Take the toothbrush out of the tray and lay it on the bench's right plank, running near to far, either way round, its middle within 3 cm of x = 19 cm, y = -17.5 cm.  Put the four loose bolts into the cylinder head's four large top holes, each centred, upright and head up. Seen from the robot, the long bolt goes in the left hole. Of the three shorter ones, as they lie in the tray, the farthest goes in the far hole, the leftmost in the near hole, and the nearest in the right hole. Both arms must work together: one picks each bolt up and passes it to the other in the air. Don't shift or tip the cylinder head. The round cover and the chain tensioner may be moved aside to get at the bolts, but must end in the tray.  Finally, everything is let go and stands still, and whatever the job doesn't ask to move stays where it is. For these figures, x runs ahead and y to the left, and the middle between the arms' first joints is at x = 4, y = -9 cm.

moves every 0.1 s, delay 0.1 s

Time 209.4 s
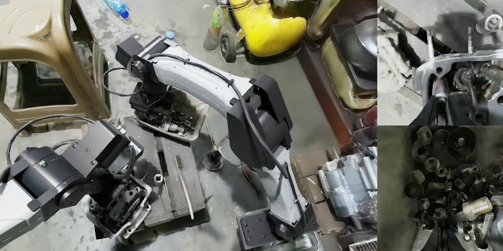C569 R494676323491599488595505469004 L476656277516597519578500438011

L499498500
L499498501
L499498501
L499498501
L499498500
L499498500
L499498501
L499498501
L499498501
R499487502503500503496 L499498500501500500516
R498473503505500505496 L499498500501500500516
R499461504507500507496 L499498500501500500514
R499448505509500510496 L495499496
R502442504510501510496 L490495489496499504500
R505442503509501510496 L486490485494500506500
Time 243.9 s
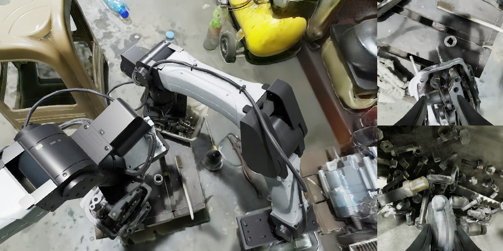C569 R506672317510599493599489495020 L487637276522596515561499421026

hold
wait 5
R499501499500500500490
hold
hold
hold
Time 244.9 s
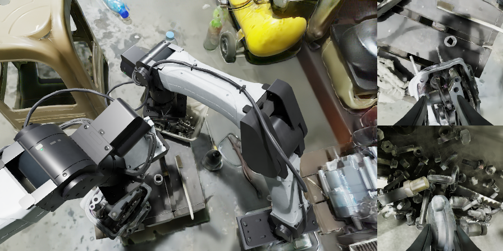C569 R506672318510599493599490495019 L487637276522596515561499421026

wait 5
R500487501502500503490
R500473502504501506490
R501468502505501507490
R502463501506501507490
R501462501506500507490
R500466503505501506490
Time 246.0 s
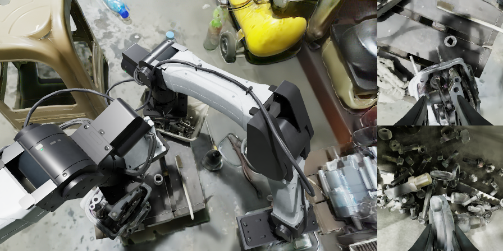C569 R505668318506600496600494495017 L487637276522596515561499421026

R498472510504506497490
R497475517502512488490
R479479531507517492490
R470488537510521497490
R486495521507516497490
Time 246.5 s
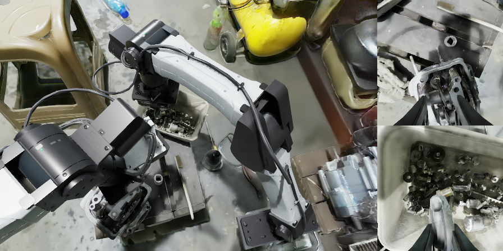C569 R496664328507600501598493482017 L487637276522596515561499421026

R499495507503511496490
R509496496500506494490
R508497496500503495490
R505501499501502496490
R503502500501501496490
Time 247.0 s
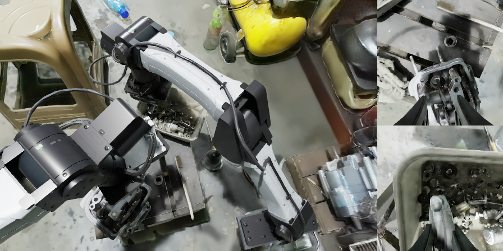C569 R495667330510600500596491474017 L487637276522596515561499421026

R503503500501501496490
R503504500500501496490
R503500500501501497490
R502500500501501497490
R503500500501501497490
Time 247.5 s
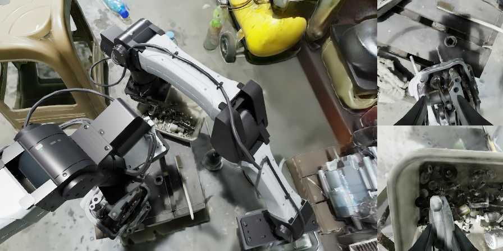C569 R496668330511599499596489474017 L487637276522596515561499421026

R502500500501501497490
R503500500501501497490
R503500500501501497490
R503499500
R503499500
R503500500
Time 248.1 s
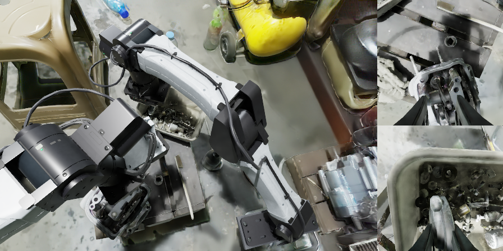C569 R495668330513599500595488473017 L487637276522596515561499421026

R503500500
R503499500
R503500500
R503500500
R503499500
R503500500
R502500500
R502500499
hold
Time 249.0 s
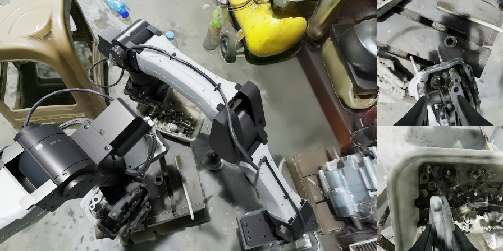C569 R496668330514599501595487473017 L487637276522596515561499421026

R501500499500499500514
R501500499500499500509
R500500499499499500506
R497497500
R495496501
